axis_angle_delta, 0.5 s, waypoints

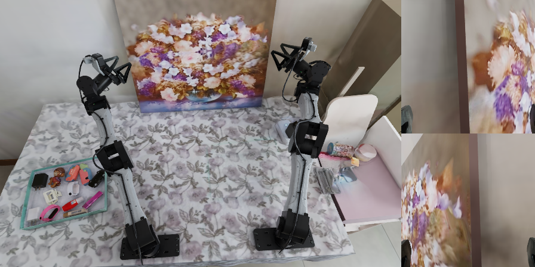R 664 -311 295, 66 69 30, 75 -62 -22, 98. L 667 344 273, 71 -66 24, -71 -69 17, 97. Camera -112 47 861, 56 -2 -83, -6 -100 -2

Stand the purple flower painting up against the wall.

right position: 0.1 0.0 -0.1; gripper: 9.8
left position: -0.2 -0.1 0.9; rotation: 0.43 -0.90 -0.03 1.0; gripper: 9.8
